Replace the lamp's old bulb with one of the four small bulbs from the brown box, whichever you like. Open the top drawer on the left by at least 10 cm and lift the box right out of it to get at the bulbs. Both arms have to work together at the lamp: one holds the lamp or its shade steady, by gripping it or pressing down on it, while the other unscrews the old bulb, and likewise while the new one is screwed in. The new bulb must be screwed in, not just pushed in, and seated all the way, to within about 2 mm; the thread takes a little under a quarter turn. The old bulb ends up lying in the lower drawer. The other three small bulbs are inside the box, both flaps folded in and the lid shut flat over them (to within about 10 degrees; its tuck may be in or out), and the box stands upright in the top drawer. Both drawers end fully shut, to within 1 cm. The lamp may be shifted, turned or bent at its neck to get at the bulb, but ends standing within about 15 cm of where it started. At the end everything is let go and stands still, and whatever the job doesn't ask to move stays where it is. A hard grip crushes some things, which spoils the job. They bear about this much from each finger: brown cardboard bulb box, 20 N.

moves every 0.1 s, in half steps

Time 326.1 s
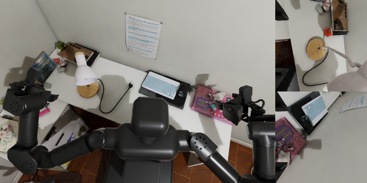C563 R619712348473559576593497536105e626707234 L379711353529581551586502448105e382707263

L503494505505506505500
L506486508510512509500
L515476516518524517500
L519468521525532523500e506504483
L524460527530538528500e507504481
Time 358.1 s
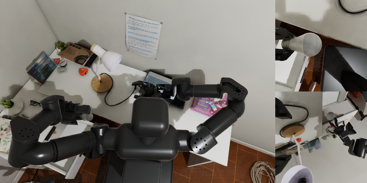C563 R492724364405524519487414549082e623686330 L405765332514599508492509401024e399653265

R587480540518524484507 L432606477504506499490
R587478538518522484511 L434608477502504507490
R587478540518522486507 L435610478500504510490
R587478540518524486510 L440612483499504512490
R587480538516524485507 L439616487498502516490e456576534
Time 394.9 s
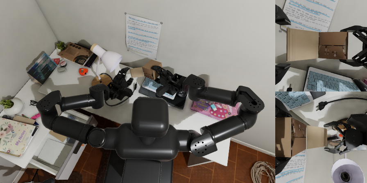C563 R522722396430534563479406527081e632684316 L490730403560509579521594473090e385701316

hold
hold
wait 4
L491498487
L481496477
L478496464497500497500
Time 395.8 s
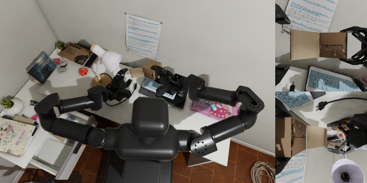C563 R522722396430534563479406527081e632684316 L487730399560509580522594473093e384702312

L479492460497502495500
L489492468498502493500
L497494481496500493500
L506494485493502488491
L510492486492502484491
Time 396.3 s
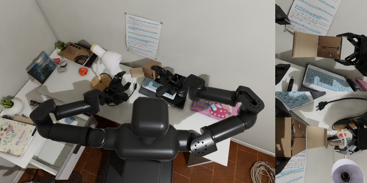C563 R522722396430534563479406527081e632684316 L486729393561508579529591469089e381703304

L516490485486500474482
L521488483480502464487
L529482476476504457476
L528482478471502451482
L531482477471502450473
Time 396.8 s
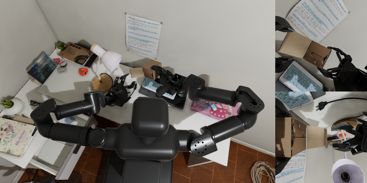C563 R522722396430534563479406527081e632684316 L491726389564502577554570453061e381703305

L531484477471502450482
L532488479469502449475
L533488482469502449483
L536490488471502450480
L539492493471504450488
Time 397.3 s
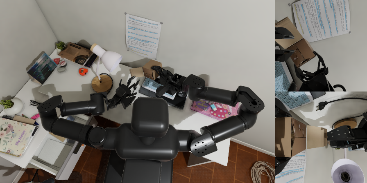C563 R522722396430534563479406527081e632684316 L500721384563491577577519439025e385707315

L543496500469504449486
L544496505469504449491
L542496504472504454491
L536496505475502459495
L528496505483502471500
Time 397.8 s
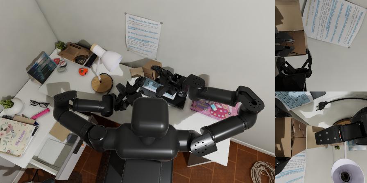C563 R522722396430534563479406527081e632684316 L510719384561485578573473438010e394714329

L520498503488502481500
L507498504496500491500
hold
hold
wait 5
R500498500502498499500 L509500506499502498500
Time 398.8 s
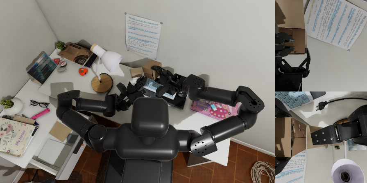C563 R522722396430534562479406527081e632684316 L512719385560484578571466438010e397716332

R500498500505498497500 L517502515
R501496504508496492500 L518502517
R501494504511494488500 L515502516
R501492504516492487500 L511502513
R499492504516492485500 L510500511
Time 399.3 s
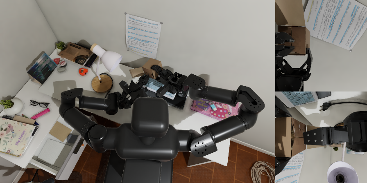C563 R522721397429533562470406516081e632683316 L516720388560483578570465438010e401717335

R499492506521490483500 L508500508
R499488506526488480500 L506500508
R499488506527486474500 L504500507
R499486506530486472500 L503498505
R497482505532484473500 L501498502
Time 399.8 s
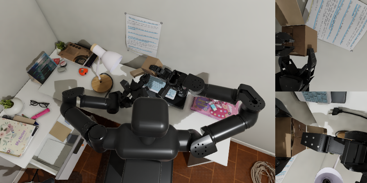C563 R522718398429533562453412493081e631680316 L517720390560484578570465438010e402717337

R497486505532484473500
R495484505532486473500
R495486503532486471500 L500498500
R494486500530486472500
R496486501527486476500
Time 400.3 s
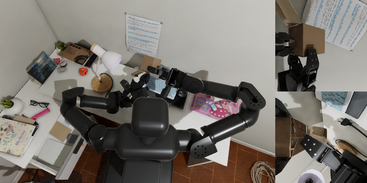C563 R520714398429534561436434461081e629675317 L517719390560483578570465438010e402717337

R496490501518490484500
R498494501513494489500
R498498500508496494500
hold
hold
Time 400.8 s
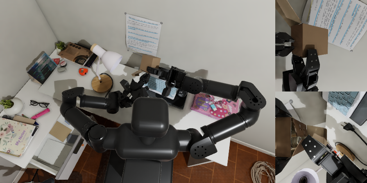C563 R520713398428533561433442453081e629674317 L517719390560483578570465438010e402717337

hold
hold
hold
R504508501482510514500 L500502498
R508516502466518531500 L500502498498500500500
R509520498458520537500 L499504496
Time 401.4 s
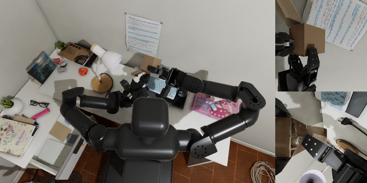C563 R520715398429534562439428469081e629676317 L517719390561484578570465438010e402717337

R509522496458520535500 L500506494
R507520496460520537500 L496510493
R506520493460520537500 L496514491
R504520493460520535500 L495514488
R502518492463518532500 L495514488
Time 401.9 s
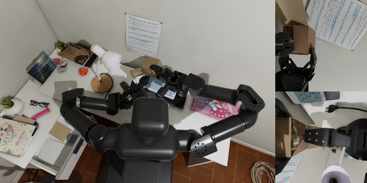C563 R522720397429534562463407508081e632681317 L516721387561484578570465438010e401718336

R500514492471514526500 L501516494
R500510492476512521500 L508520500
R500506494486506513500 L514514510
R501502496495502505500 L514508518
L505496514
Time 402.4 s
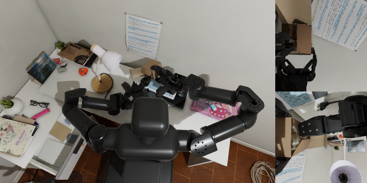C563 R522722396429534562476406524081e632684316 L518724389561484578570465438010e403720337

L496488507
L490480500
L487478495
L481472493
L477468492
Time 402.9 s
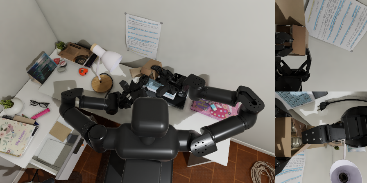C563 R522721396429534562476406524081e632684316 L515719388560484578570465439010e400717335

L482462500500500502500
L488462507
L492466508498502501500
L494476509497502503500
L495488503494504507506
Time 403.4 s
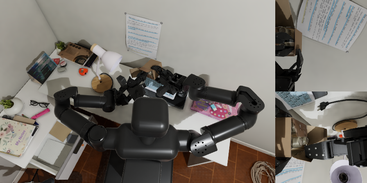C563 R522721396429534562476406524081e632684316 L512712390562489578571465439010e396710332

L496496499492506508506
L498504493489506510512
L499510489486508513509
L500522484482510516515
L499526481481510518511
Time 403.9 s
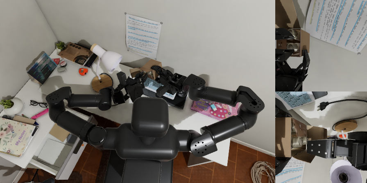C563 R522721396429534562476406524081e632684316 L512717388567507574571465439027e392705327

L500514485489506510508
L499500496
hold
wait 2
L505500505508498494500
L510502509516496487500
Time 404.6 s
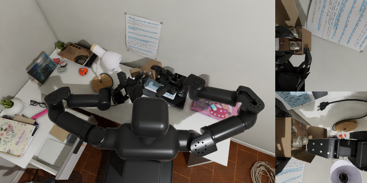C563 R522721396429534562476406524081e632684316 L512716387568504573570466437032e391705327

L512512509514496487500
L512514509514494487500
L510510511509496490500
L506512508503498495500
L509502515
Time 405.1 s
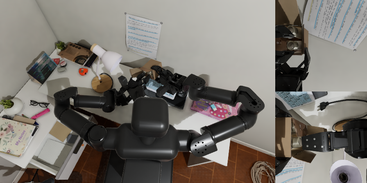C563 R522721396429534562476406524081e632684316 L515718389566492575568465436032e396711332

L516500518
L517498523
L513498522
L507498514
L500498506
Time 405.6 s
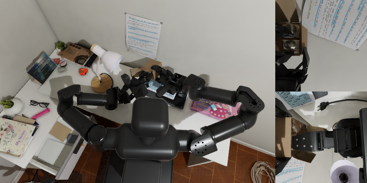C563 R522721396430534563476406524081e632684316 L519717392566492574568465435032e400711336

L499500504
L497500503
L497500503
L497500503
L497500503
L499500504
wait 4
L498500501500500500480
L498500501500500500480
L500500498500500500486
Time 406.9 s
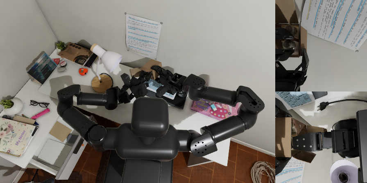C563 R522721396429534562476406524081e632684316 L518717393566492575569465436025e399711336

L503500497500500500489
L502500499500500500489
L500500498500502500489
hold
hold
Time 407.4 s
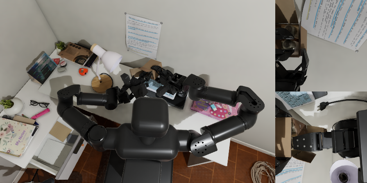C563 R522721396429534562476406524081e632684316 L518717393566492575568465436025e399711335

hold
hold
L493500488
L484500480
L470500464
L461500451
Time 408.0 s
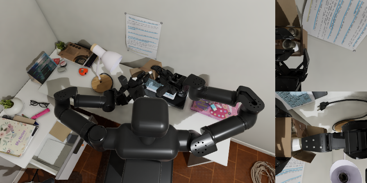C563 R522721396429534562476406524081e632684316 L513717388565492575569466436025e395711330

L455500441
L454498437
R503504503498502501500 L460496447503510503490
R505510503495502503500 L468494455506518508490
R506510501495502505500 L467492467507520512490
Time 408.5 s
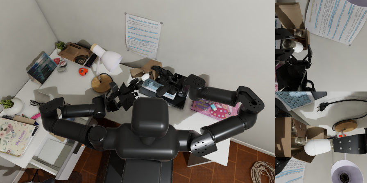C563 R522722396430534562478406526081e633684316 L503716376572492569564470429025e384708310

R508508500492502506500 L469488468509524513490
R511514490483506510500 L462482464515532516490
R515520483474510512500 L454478460518540519490
R516520467459510515500 L446474460519542521490
R517518455449510516500 L444476461517542521490
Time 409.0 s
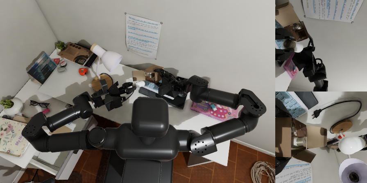C563 R526728391430543557489415551081e635686312 L493713364592499539538489408025e379705285

R517506449447510516500 L447478466516538518490
R516500444445510513500 L450480469515534516490
R513494441444508511500 L462486478510526511490
R509492438444504511500 L472490487507518506490
R501488436446502511500 L487496495503508503490
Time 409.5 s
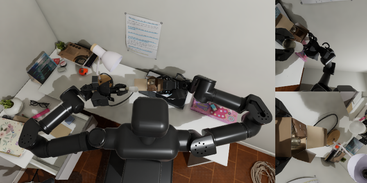C563 R529730375428560533501453588081e637687306 L484709357599505515515500401025e379704279

R497488437444504511500 L494498500
R484488432445502513500
R475490428446500517500
R456498427453498523500
R443504430461498525500
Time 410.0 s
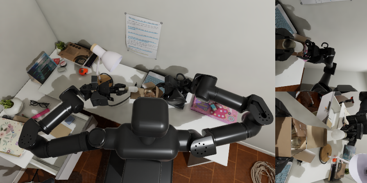C563 R522728357418557506506498600081e637686307 L483709357599506515515500401025e379704279

R426518434472500530500
R414526439482502533500
R408536446489504534500
R404542453497506536500
R404550462501510535500e459576582
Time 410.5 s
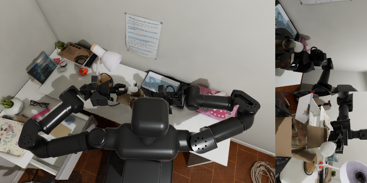C563 R500733347405529508510505599081e632694318 L483709357599506515515500401025e379704279

R404554464503510536500e442598593
R413552470506510534500
R421556478507510531500
R442550485505508522500
R459544490502506515500
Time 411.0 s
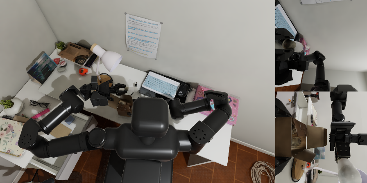C563 R482743343402503519519500598081e618716335 L483709357599506515515500401025e379704279

R479532495502504509500
R486528497
R494524499
R496526499
R499516498
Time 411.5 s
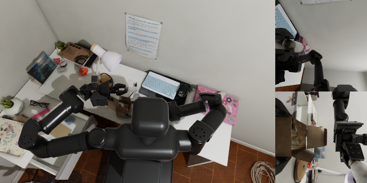C563 R480750343402501520520500598081e614723336 L483709357599506515515500401025e379704279

R499506498
hold
hold
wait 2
R499502496500502502518
R500502494500502502518
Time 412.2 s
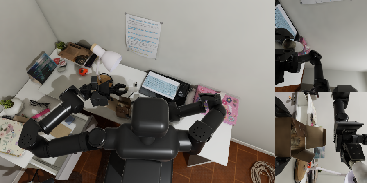C563 R480750342402500521521500598088e614723336 L483709357599506515515500401025e379704279

R501504496500500500514
hold
R517500496
R535498492
R551496494
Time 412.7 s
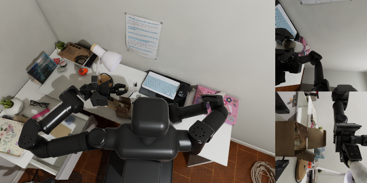C563 R484750340402500520520500598098e617722333 L483709357599506515515500401025e379704279

R557492496505500497500
R545488501511502497500
R532486506516502496500
R526478513524500494500
R526470519532502489500
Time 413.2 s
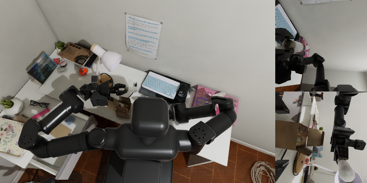C563 R493746341402501520520485597098e626716326 L483709357599506515515500401025e379704279

R530456528545502486500
R533442531557502485500
R538436538564502485500
R538434538564502485495
R537434540565502487490
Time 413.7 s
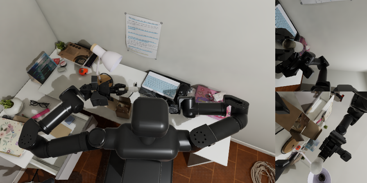C563 R501733348402503521515438577096e633705318 L483709357599506515515500401025e379704279

R536434538566500490490
R532436537566498492487
R530438538565498494491
R526442535565492498485e505490489
R522446534564488500489e499492504
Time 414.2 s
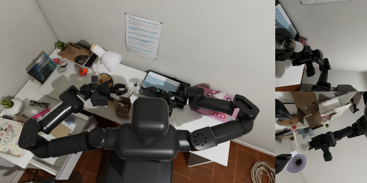C563 R508719354401497515508405531076e636699313 L483709357599506515515500401025e379704279

R516454533560482500482
R510460525558474500488
R503468521549474500487
R499474520540476498493
R495482511528482497500
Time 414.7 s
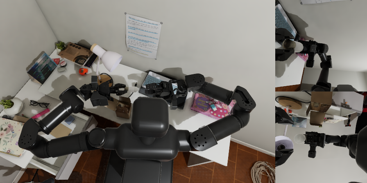C563 R509712358400495492505401491057e631695321 L483709357599506515515500401025e379704279

R493486511519490497500
R491492504511494499500
R489494501506496500500
R494496500
R498496501
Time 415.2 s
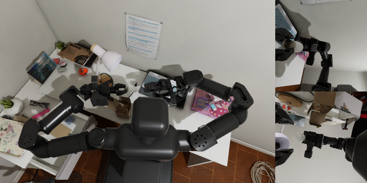C563 R507711359401498487505401484057e629694325 L483709357599506515515500401025e379704279

R500496502
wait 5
R488498497500508498500
R477496494501514496500
R465496485499516496494
R456496485499516498494
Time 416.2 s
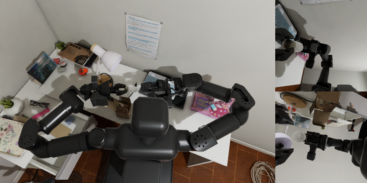C563 R502709359400500497501402483054e629693324 L483709357599506515515500401025e379704279

R456498485500508498493
R457500489
R462502495500500500495
R468502494
R483504496
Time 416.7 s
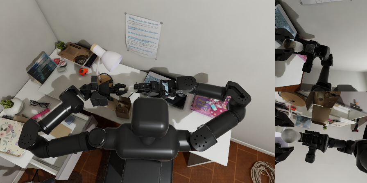C563 R493709357400500500500402482046e626693328 L483709357599506515515500401025e379704279

R493502496
hold
hold
hold
R500502498498498500474
R500502498498498500474
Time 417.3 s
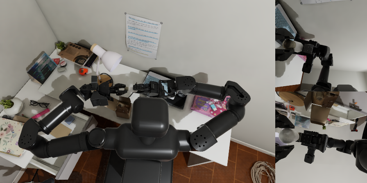C563 R493709357400501499500402483036e626693329 L483709357599506515515500401025e379704279

R500502502500500500481
R500498500500500500487
R500498500500500500487
R500500500500500500487
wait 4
L500500500500500502517
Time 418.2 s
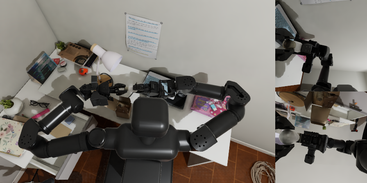C563 R492710357400501499499402483033e626693329 L483709357599506515515500401026e379704279

L500500500500500502517
L500498500500500500513
L502496500
hold
hold
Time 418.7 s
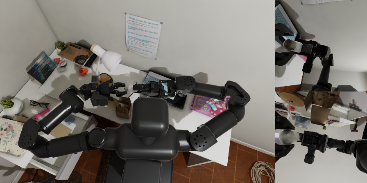C563 R492710357400501499499402483033e626693329 L483709358599506515515500401040e379704278

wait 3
L482498498
L467498494
L447496497503498503500
L438494499506496508500
L445490505514492512500
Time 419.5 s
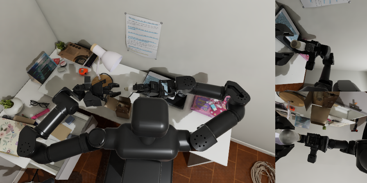C563 R492710357400501499499402483033e626693329 L473708356598509516516504401040e380705270

L459488506517492515500
R499496506503508497490 L459482506526488521500
R495494513506514493490 L448478510534484527500
R488488522511526488490 L441470514541484535509
R486484532516536485490 L437464519544484538509
